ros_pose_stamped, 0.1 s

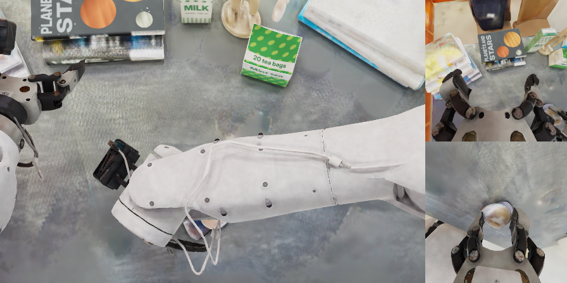R 269 49 51, 6 -5 -100, 82 -56 8, 59. L 454 245 206, 80 -12 -59, -14 -99 0, 120. Camera 222 6 913, 15 0 -99, -3 -100 0
right_pose: {position: {x: 0.2692, y: 0.0492, z: 0.0512}, orientation: {x: 0.884, y: 0.465, z: 0.016, w: 0.035}}
right_gripper: {position: 0.0586}
left_pose: {position: {x: 0.4537, y: 0.2448, z: 0.2056}, orientation: {x: 0.890, y: -0.064, z: 0.451, w: 0.033}}
left_gripper: {position: 0.1202}

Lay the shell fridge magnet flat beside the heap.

right_pose: {position: {x: 0.2760, y: 0.0482, z: 0.0685}, orientation: {x: 0.884, y: 0.465, z: 0.019, w: 0.036}}
right_gripper: {position: 0.0415}
